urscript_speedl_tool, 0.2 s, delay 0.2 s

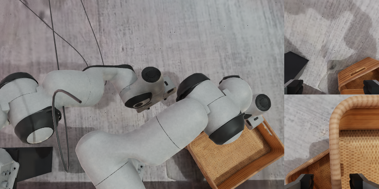R 470 1271 162, -1 100 0, 52 1 -85, 45. L 65 1167 190, 12 97 -21, 87 0 50, 78. Camera 1514, 0 98 19, 100 0 0

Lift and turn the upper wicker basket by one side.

speedl(in_tool([0.001, 0.001, -0.003, 0.00, 0.00, 0.00]), a=5) # right
rq_move(255) # right
speedl(in_tool([0.000, 0.000, 0.000, 0.00, 0.00, 0.00]), a=5) # left
rq_move(0) # left
